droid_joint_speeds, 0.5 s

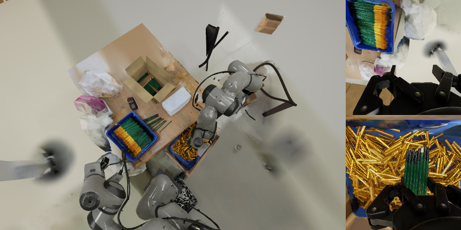R joints 81 54 7 -118 -31 169 118, -32 41 -175, 0 -2 -100, 5 100 -2, 59. L joints 4 -62 9 -160 2 125 7, 346 537 386, 45 -2 -89, -1 100 -3, 89. Camera 60 229 1330, 15 -19 -97, -78 -62 0

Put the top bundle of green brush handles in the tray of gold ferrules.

[-0.04, 0.01, 0.03, 0.01, -0.05, -0.01, 0.02, 0.78, 0.00, 0.00, 0.00, 0.00, 0.00, 0.00, 0.00, 0.00]
